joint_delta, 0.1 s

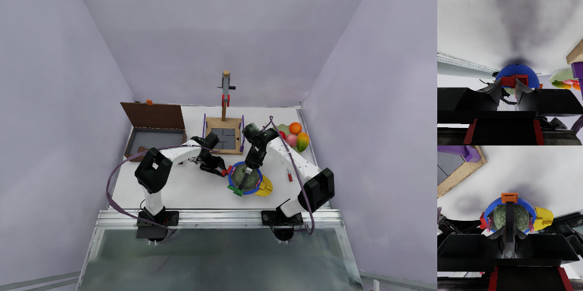R joints 31 88 76 -72 5 59, 225 -152 155, 14 -3 -99, -46 -89 -4, 18. L joints -40 107 73 -48 26 -103, 217 -10 81, -21 -42 -88, 89 -46 1, 34. Camera -132 25 973, 50 -2 -87, -1 -100 2

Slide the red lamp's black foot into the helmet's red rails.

R501500500494501499482 L501512519492499502466
